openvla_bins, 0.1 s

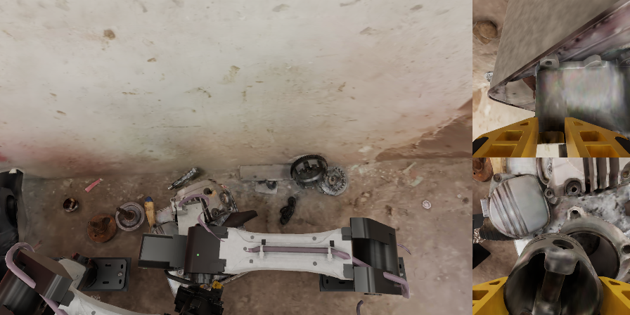R -99 201 748, -21 20 96, 96 -15 24, 58. L -64 292 785, 18 -22 96, -95 -31 11, 18. Camera 893, -2 -35 -94

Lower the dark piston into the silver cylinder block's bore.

131 130 130 127 131 128 47 128 128 128 128 128 128 0
